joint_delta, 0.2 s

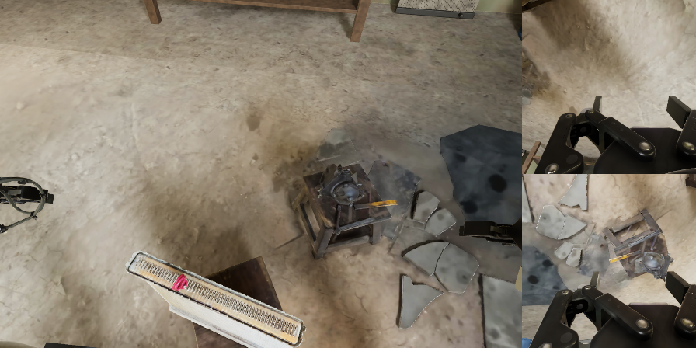R joints -2 -62 -4 -160 2 120 0, 336 -494 388, 39 7 -92, 9 99 11, 89. L joints 3 -60 8 -160 0 122 2, 339 522 377, 39 -6 -92, -7 99 -9, 89. Camera 35 -45 978, 58 5 -81, 9 -100 0

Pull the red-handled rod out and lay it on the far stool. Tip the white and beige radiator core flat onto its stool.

R521513560573605363659494 L493591508532432424432499
